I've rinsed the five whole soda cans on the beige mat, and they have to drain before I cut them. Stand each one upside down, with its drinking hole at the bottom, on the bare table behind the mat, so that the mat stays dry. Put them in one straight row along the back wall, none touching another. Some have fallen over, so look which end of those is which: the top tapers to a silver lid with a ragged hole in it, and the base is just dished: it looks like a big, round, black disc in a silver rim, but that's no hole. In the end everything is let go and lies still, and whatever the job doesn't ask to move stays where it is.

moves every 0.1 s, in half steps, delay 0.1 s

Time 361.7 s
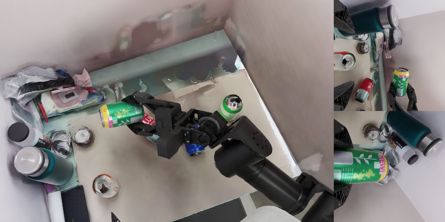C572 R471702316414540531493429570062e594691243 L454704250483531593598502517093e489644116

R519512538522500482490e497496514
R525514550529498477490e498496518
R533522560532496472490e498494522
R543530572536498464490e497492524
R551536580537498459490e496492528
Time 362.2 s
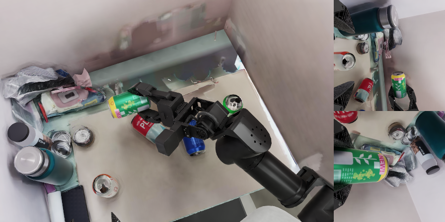C572 R478707329424549542472417548062e593690247 L454704250483531593598502517093e489644116

R561540582536498454490e496490528
R576546589535500448490e498488530
R588548591534500444490e496488530
R597546593530502441490e496486530
R610544592527504438490e496486532
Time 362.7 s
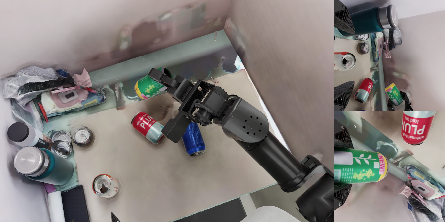C572 R498720351452565559432430521062e592688254 L454704250483531593598502517093e489644116

R619538587523504437490e496486530
R626530585519506438490e496486528
R629520577516508442490e497486526
R625512566513510447490e500486522
R618508554510510453490e500488520
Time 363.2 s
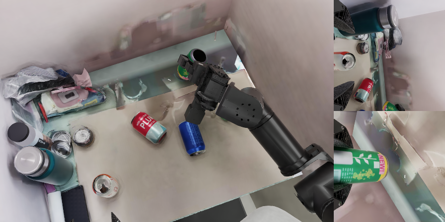C572 R530727371494569572405474517062e591684261 L454704250483531593598502517093e489644116

R603500545506510458490e498490518
R587496534505508466490e499490516
R562494525505506476490e500494510
R538496514503504486490e501496506
R513498505499502494490e499498504
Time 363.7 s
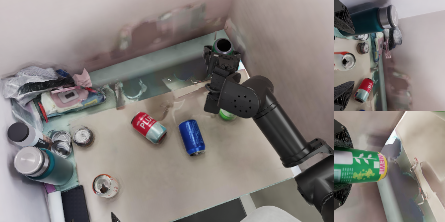C572 R549727379516565575403499522062e590682264 L454704250483531593598502517093e489644116

R504498501
hold
hold
hold
R498508508e497498504
R499524526e485492513
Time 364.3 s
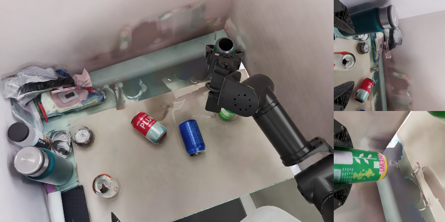C572 R550727380517565574403500523062e589681266 L454704250483531593598502517093e489644116

R497540544500502502490e472484525
R497548553e463476533
R497548553e460472535
R498538542500498498490e465474532
R499522526e478482520
